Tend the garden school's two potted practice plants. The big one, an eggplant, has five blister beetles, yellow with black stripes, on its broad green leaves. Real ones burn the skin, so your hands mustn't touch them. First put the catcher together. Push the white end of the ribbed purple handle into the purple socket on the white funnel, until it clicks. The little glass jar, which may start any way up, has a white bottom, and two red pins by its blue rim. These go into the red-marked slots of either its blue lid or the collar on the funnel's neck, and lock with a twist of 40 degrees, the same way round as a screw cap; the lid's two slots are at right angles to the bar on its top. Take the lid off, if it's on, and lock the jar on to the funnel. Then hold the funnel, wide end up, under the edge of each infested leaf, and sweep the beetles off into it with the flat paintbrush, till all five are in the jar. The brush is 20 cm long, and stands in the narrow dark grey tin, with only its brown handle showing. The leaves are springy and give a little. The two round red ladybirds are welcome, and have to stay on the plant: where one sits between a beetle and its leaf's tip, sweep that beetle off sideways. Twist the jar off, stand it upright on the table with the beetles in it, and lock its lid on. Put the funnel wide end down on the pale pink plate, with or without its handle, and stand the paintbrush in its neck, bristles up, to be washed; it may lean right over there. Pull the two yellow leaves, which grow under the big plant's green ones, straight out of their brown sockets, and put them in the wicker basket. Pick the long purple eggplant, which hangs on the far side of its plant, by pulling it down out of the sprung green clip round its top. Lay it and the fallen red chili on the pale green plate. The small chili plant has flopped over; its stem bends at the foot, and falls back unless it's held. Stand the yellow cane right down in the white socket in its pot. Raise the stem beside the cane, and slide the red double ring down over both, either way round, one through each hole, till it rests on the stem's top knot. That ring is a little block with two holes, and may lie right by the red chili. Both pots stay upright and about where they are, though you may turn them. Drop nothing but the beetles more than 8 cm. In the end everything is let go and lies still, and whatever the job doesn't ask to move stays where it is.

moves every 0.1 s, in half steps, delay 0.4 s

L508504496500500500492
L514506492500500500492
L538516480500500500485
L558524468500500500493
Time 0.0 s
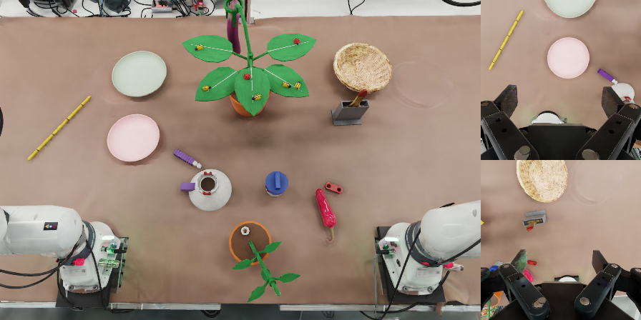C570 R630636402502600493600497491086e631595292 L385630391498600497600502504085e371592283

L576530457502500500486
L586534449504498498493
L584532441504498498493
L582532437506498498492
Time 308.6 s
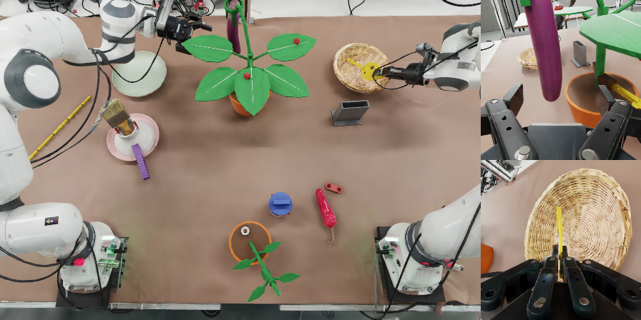C570 R625741428439562549577561520004e634612323 L470704437597518483481511403075e369640346

R502496500 L516506510480500484500
L516506508480500484500
L516506508480500484500
L510508506482500488500
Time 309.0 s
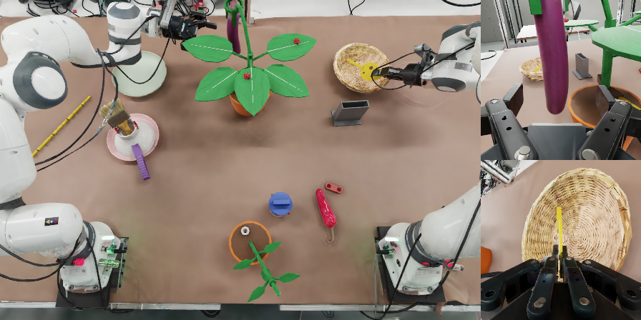C570 R624742429439561550577561519004e634613325 L474703438598511482481508402075e370644348

L506510504484500490500
L502510502484502494500
L500510502486502494500
L498510502486502494500
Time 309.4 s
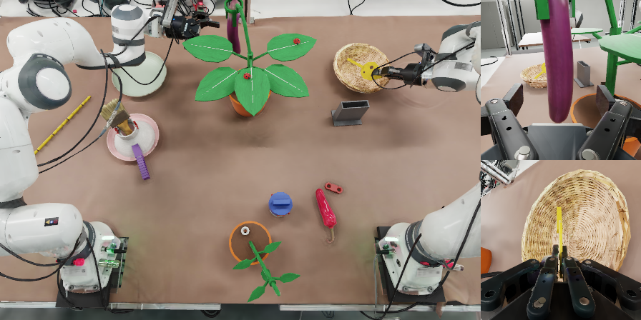C570 R625742429439561550577561519004e633613325 L477702439598505483482506402075e370648349

L498514500486502494500
L498516500486502494500
L498516500486502494500
L498514500486502496500
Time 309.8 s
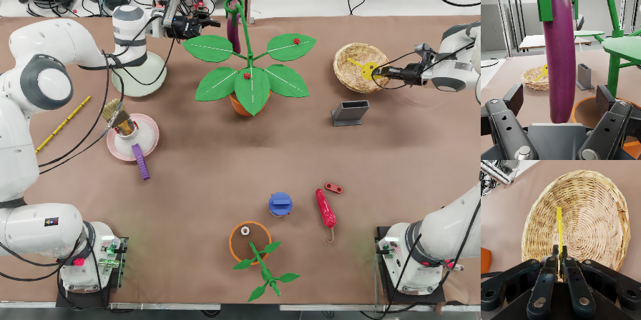C570 R625742429439561551577561519004e633613325 L478702440598503483483506402075e371649350

L498514500486502496500
L500514498486502496500
L500514498486502496500
L500514498486502496500
L498514498486502496500
L498514498486502496500
L498514500488502496500
L498512500490502496500
L498510500492502496500
L498508498492502496500
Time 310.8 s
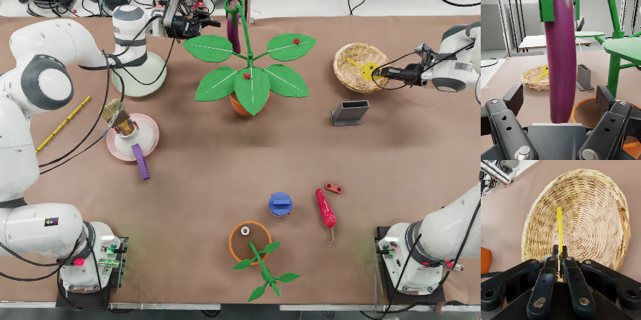C570 R625742429439561550577561519004e633613325 L478702440598503483483504402075e371649350

L498508498492502496500
L498508498492502496500
L498508498492502496500
L498510498492502496500
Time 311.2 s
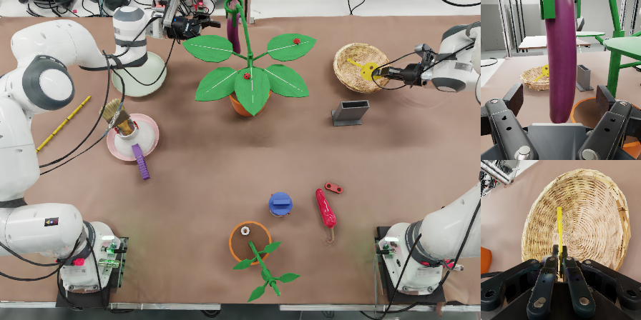C570 R625742429439561550577561519004e633613325 L477702440598502483483503402075e371650350

L498510498492502496500
L498510500494500498500
L498506500494500498500
L496504500
L496504500
L496504500
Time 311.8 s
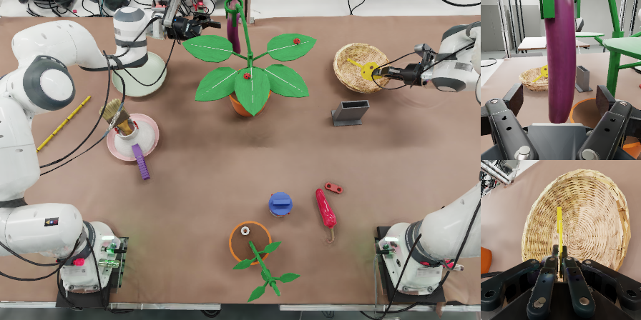C570 R625742429439561550577561519004e633613324 L478703440598501482482502402075e371651350

L496504500
L496504500
L496504500
L496502500
hold
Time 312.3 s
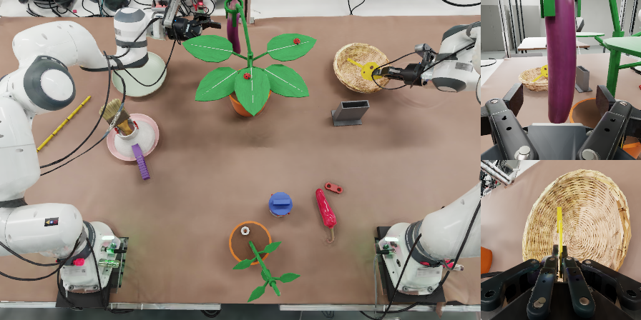C570 R625742429439561551577561519004e633613324 L478703440598501482482502402075e371651350

hold
hold
hold
hold
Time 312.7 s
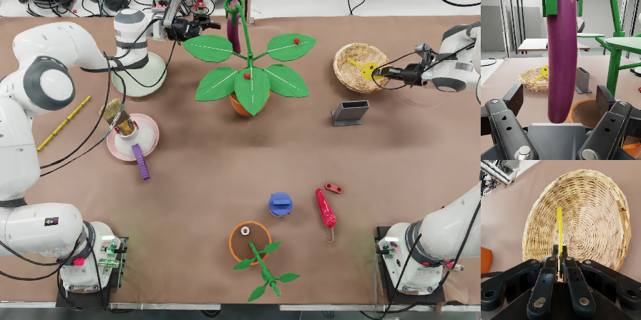C570 R625742429439561550577561519004e633613324 L477704440599500483483500401075e370652351

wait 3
R500500500500500498514
R500500500500500498509
R500500500500500498509
hold
hold
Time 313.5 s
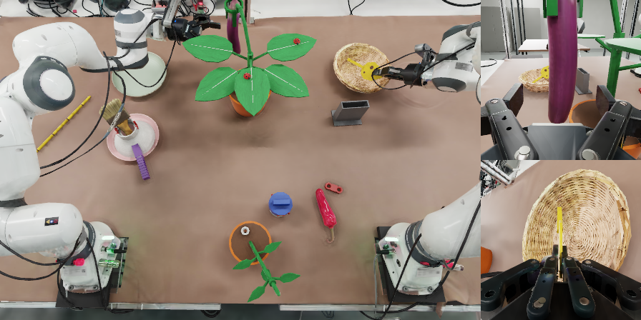C570 R625742429439561550577561519004e633613324 L477703440599499483483500401075e370652351

hold
hold
hold
hold
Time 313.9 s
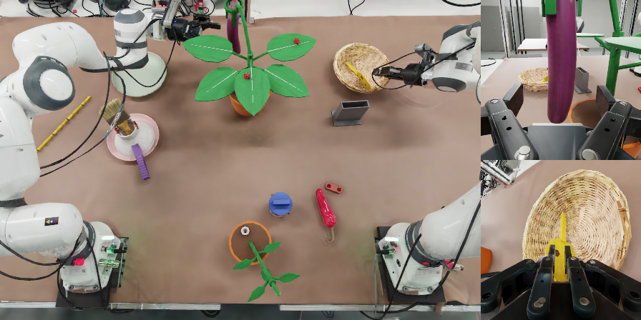C570 R625742429439561551577561519013e633613324 L477704440598500482482500402075e370652351

hold
R502500500500500500511
R500500500500500500511
R500500500500500500510
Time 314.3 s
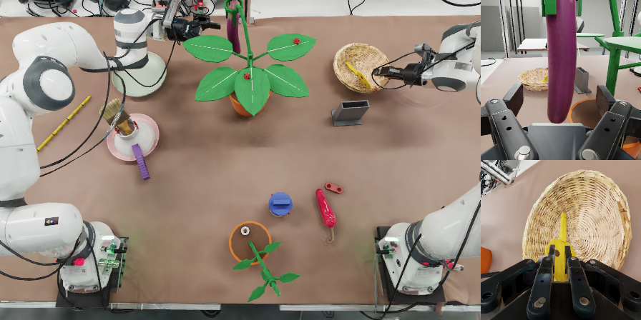C570 R625742429439561551577560519013e633613324 L477704440598500482482500402075e370652351

hold
hold
hold
hold
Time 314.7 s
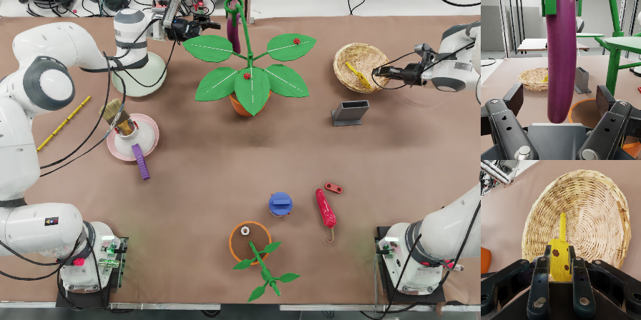C570 R625742429440562551578560519023e633613324 L477704440598500482482500402075e370652351

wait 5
R504496498
R506492494
R516480486
R524468480
R526454468498498498500
R524444458498494494500
R502442446496488486500
R482444440494484480500
R452452438490482472506
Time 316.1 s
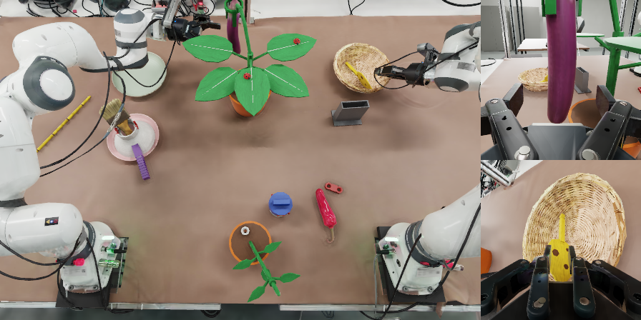C570 R627740428440561552578560519024e633611322 L477704440598500482482500402075e370652351

R430460439488478466506
R436472452490482472506
R432476454490482470500
R434478454490482466500
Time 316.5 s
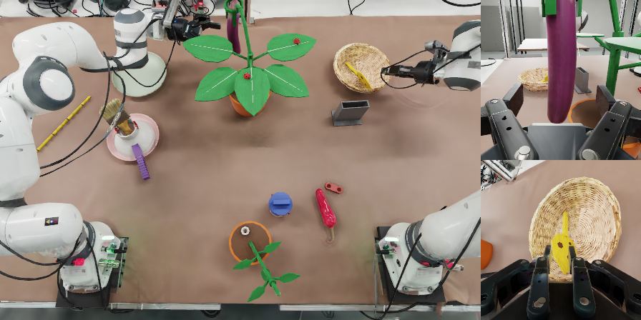C570 R628732422443565550581554523024e633605314 L477703440598500482482500402075e370652351

R450484462492486472500
R440478462492484470500
R436476458492482466500
R448478466492484472500
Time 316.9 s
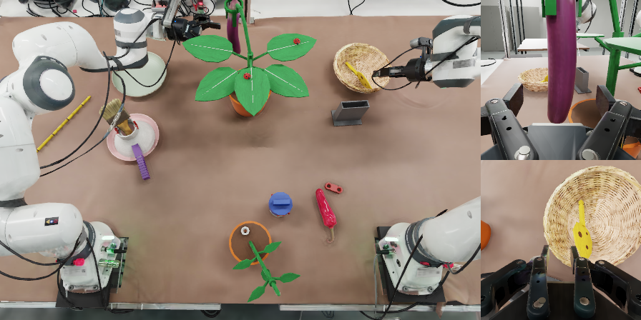C570 R618728415450576542586541530030e630600304 L477703440598500482482500402075e370652351

R438474464494484470505
R434474460494482468505
R448478466496486472505
R438476464496486470500
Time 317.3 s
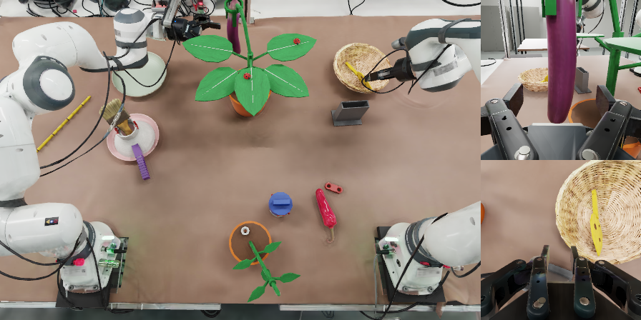C570 R609726410460584535589527537030e627597298 L477703440598500482482500402075e370652351

R436474460496484466500
R448478468496488472500
R440480464502488472500
R440484460506486470500
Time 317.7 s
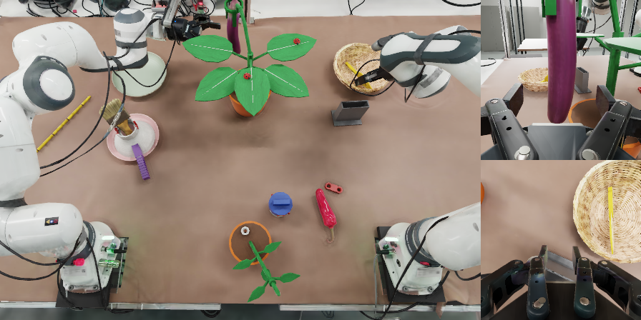C570 R599723405470591530588514545035e626595292 L477703440598500482482500402075e370652351

R452488466506488474500
R444492458512488476500
R442496456518488476500
R454498462518490480500
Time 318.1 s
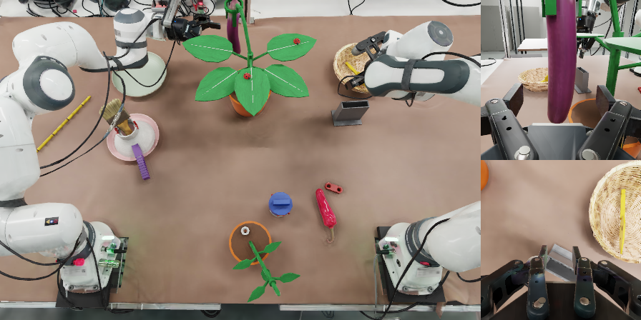C570 R590720399482595527585501553035e626594288 L477703440598500482482500402075e370652351

R448502454522490482500
R448504452526488480500
R458502460526492482500
R454504458528490482500
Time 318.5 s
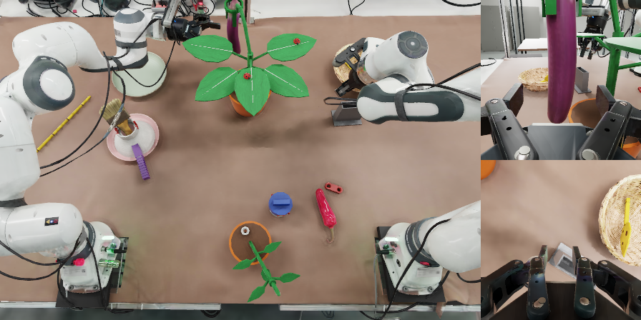C570 R580719393492594532579487560035e626594285 L477703440598500482482500402075e370652351

R452502460532488482500
R460498470528492484500
R456498468530492482500
R452496470534490480500
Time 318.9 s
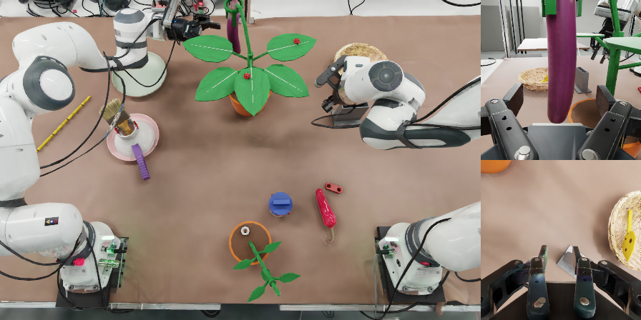C570 R570721385498590543572472563035e625593282 L477703440598500482482500402075e370652351

R456492480532492482500
R446490478536490484500
R438490476538488482500
R442492482536490486500
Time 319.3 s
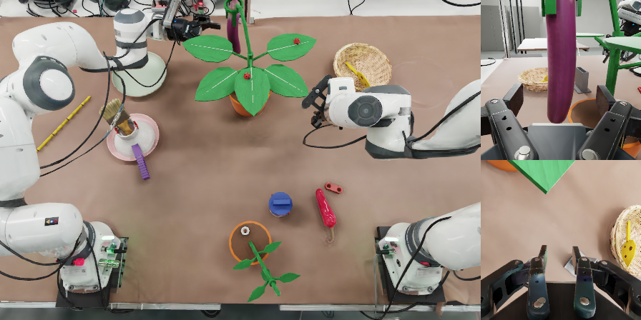C570 R562723376501585553564459565035e623593281 L477704440598500482482500402075e370652351

R430496479536488486500
R422504479536486484500
R430510489530488488500
R412514501530486488500
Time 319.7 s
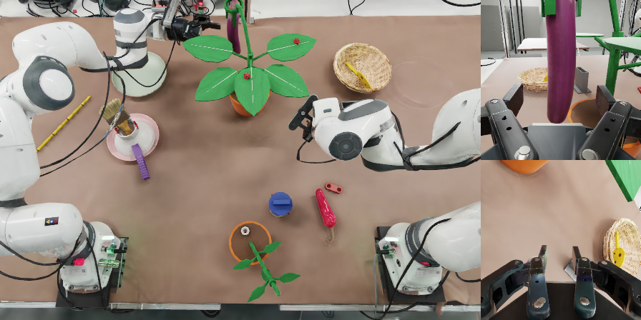C570 R555723369504575565554443562035e620593279 L477703440598500482482500402075e370652351

R396514515532484490500
R398512525530486492500
R388516533528486494500
R382520541526486496500
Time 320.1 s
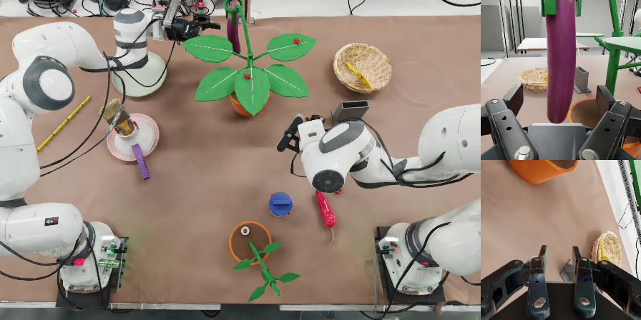C570 R549722363506565576545431556035e617594278 L477703440598500482482500402075e370652351

R378518549528486496500
R374518555528486496500
R372520555528484496500e417570597
R372520557526484496500e419574593
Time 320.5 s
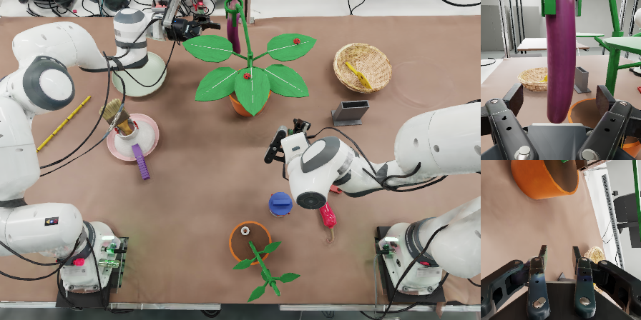C570 R539722362504554584534420549035e610596283 L477703440598500482482500402075e370652351

R398520549520488498500
R400518551518488496500
R396514553522486496500
R384508553526484494500
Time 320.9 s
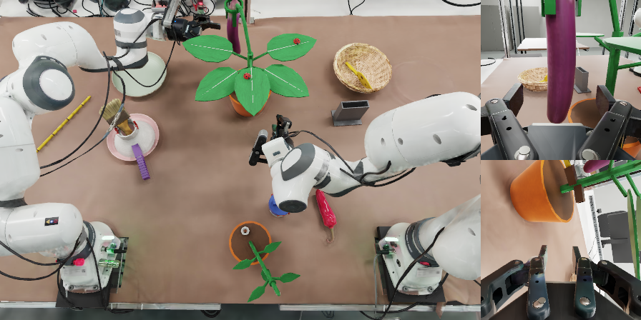C570 R526722367499542591525412541035e601601292 L477703440598500482482500402075e370652351

R404510545522488496500
R402516545522488494500
R398516549524486494500
R388514555526484492500
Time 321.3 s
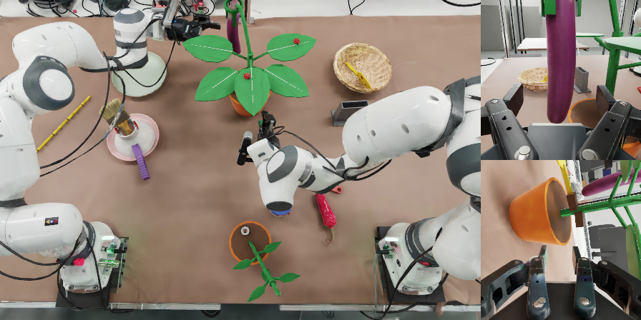C570 R512723372493532594518407533035e593609300 L477703440598500482482500402075e370652351

R408514549522488496500
R406516551522490496500
R404516551524488494500
R402514549526488494500
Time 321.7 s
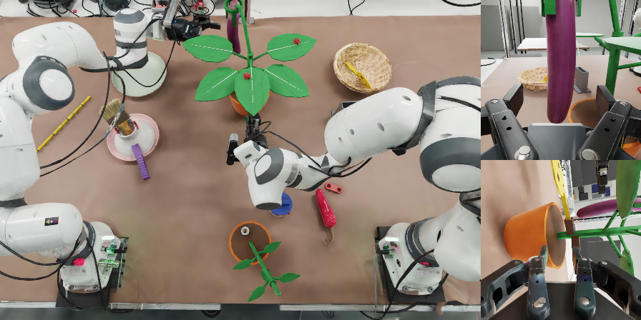C570 R501723376488523596512404525035e586615304 L477703440598500482482500402075e370652351

R414514545522490496500
R424516541520490498500
R434514536518492498500
R442512536516492500500
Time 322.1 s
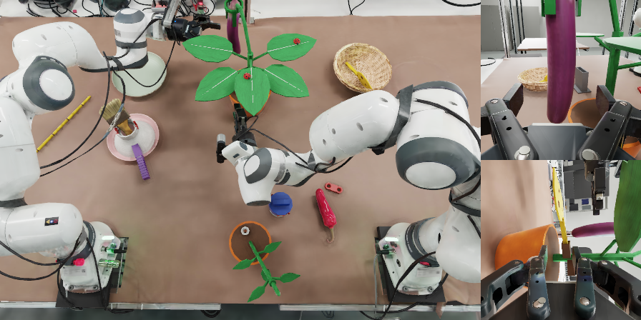C570 R489724381482515597506401516035e581622306 L477703440598500482482500402075e370652351

R450510532514494500500
R454510530514494500500
R460510526512496500500
R462510526512496502500
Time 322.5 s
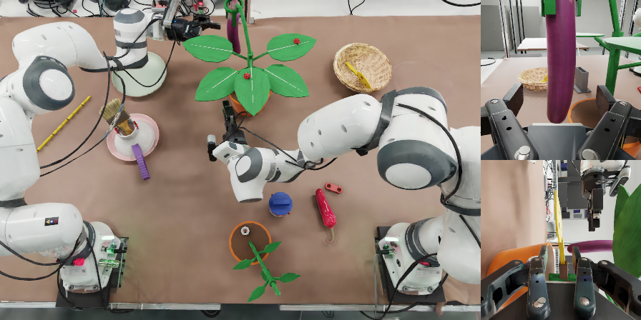C570 R481725384477509597502400509035e576629308 L477703440598500482482500402075e370652351

R462510524512496502500
R462510524512496502500
R468512522510496502500
R474512522508498502500
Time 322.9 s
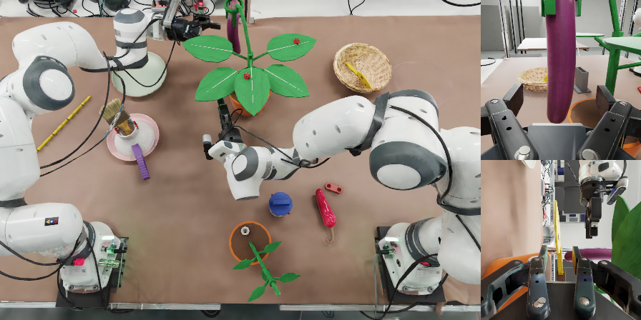C570 R477725386475506597500400506035e574632309 L477703439598500482482500402075e370652351

R480512520508498502500
R482510518508498504500
R484510518508498504500
R484510516506498504500
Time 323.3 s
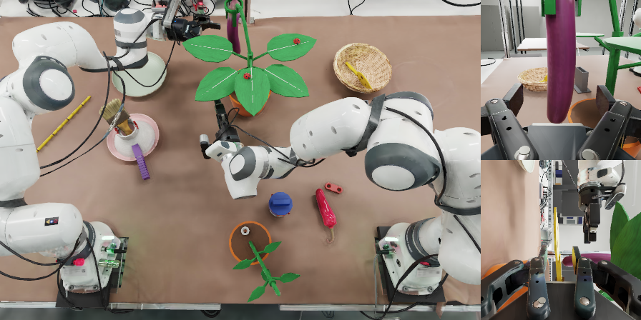C570 R474725387474504596499400504035e573633309 L477703439598500482482500402075e370652351

R484510516506498504500
R484510516506498504500
R484510516506498504500
R484510516506498504500
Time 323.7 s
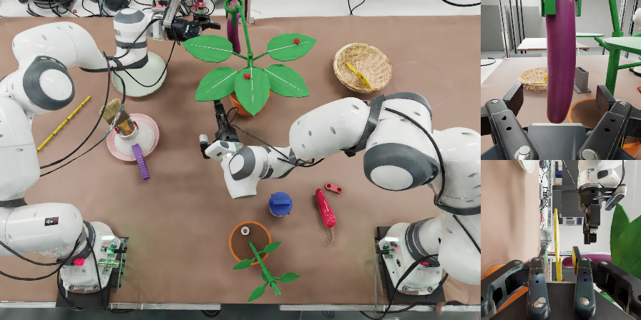C570 R473725387474504596498400503035e573634309 L477703439598500482482500402075e370652351

R484510516506498504500
R488510516506500504500
R492510514
R496508508
R498502504
hold
R500494500
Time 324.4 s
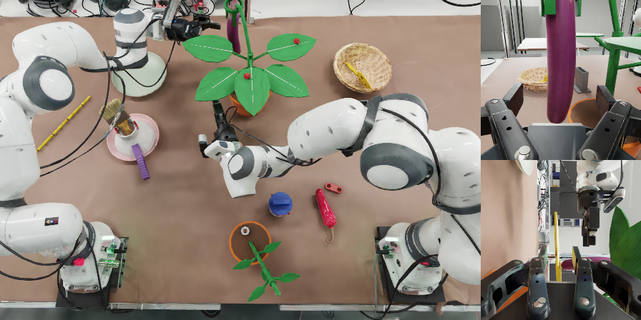C570 R472725388473501596498400501035e572636310 L477703439598500482482500402075e370652351

R500494500
R500496500
hold
hold
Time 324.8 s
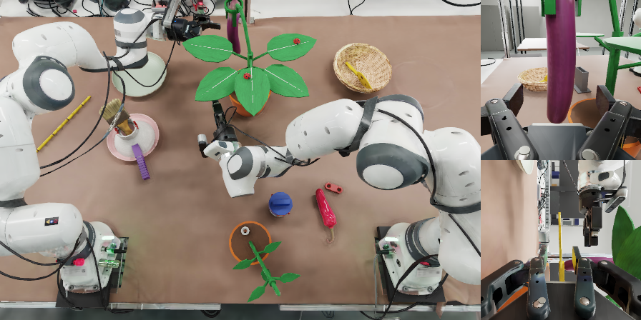C570 R471727389473500596499400500035e571638310 L477703439598500482482500402075e370652351

hold
R500498502
R500498506
R496500518
R494502530
R490506540
R488512546
R488516544
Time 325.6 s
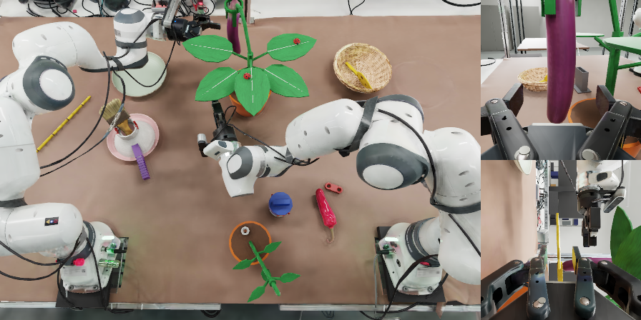C570 R471726389473500596499400500035e571638310 L477703439598500482482500402075e370652351

R490516532
R490514526
R490512522
R488512522
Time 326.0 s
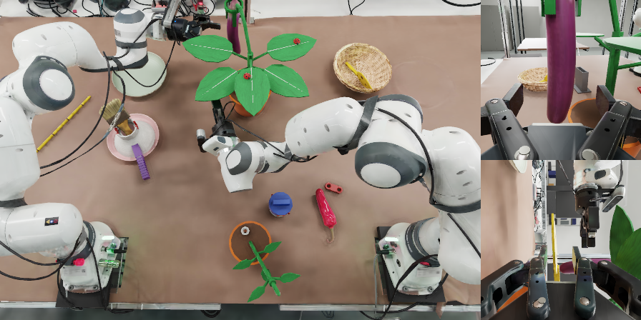C570 R470725394474498596500400498035e571639311 L477703439598500482482500402075e370652351

R488512524
R492512520
R492512520
R492512518
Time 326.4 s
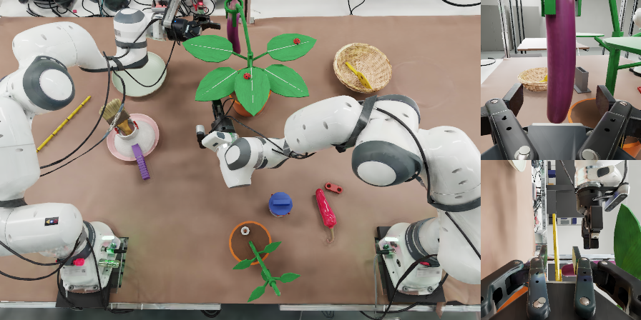C570 R470725397474498597501400499035e571641313 L477703439598500482482500402075e370652351

R492510514496498496500
R494510510496498496500
R494510508496498494500
R496510506496498494500
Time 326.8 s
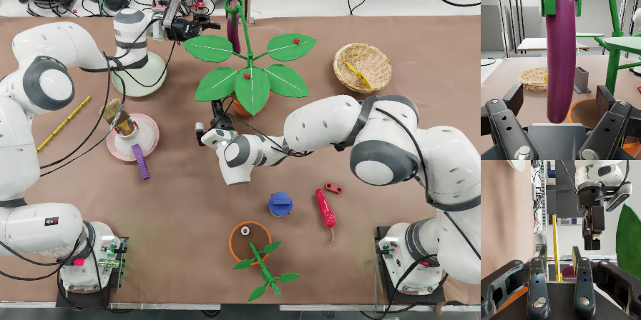C570 R469726399474498597502400499035e571642313 L477703439598500482482500402075e370652351

R496508506498498494500
R496508506
R496508506498498494466
R496508506498500494466
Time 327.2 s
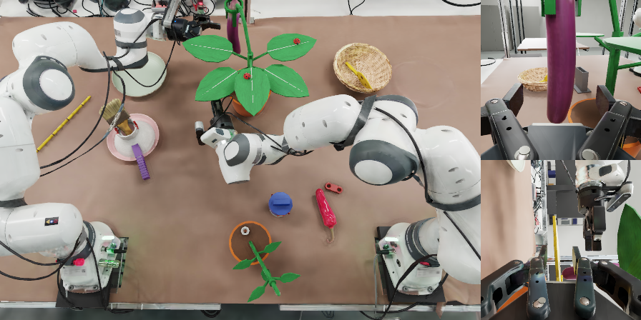C570 R469726400474499596502400499035e571643314 L477703439598500482482500402075e370652351

R498508506498500494466
R498508506498500494481
R498508506
R498508506
